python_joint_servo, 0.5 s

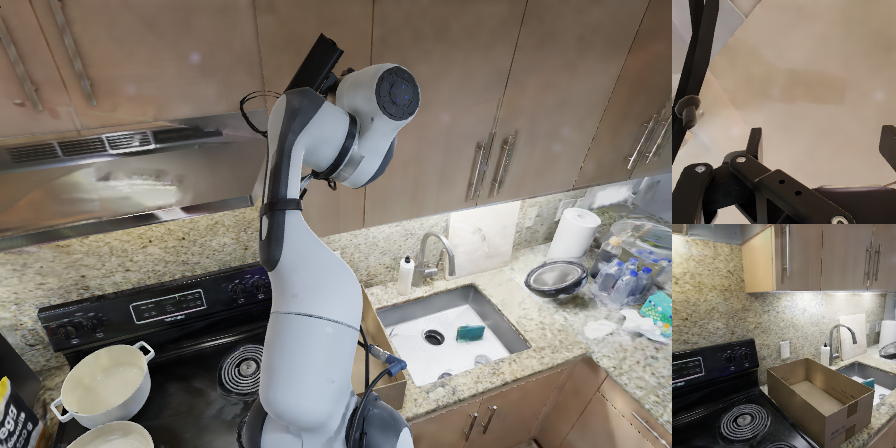R joints -59 -35 30 -90 58 122 100, 539 43 946, 93 18 -33, 37 -63 68, 86. Camera -253 157 1198, 81 -15 -57, -18 -98 -1
arm.servo_j([-1.030, -0.611, 0.531, -1.569, 1.010, 2.131, 1.747])
arm.gripper.move(0.086)

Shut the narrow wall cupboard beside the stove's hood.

arm.servo_j([-0.997, -0.636, 0.493, -1.610, 1.045, 2.104, 1.724])
arm.gripper.move(0.085)
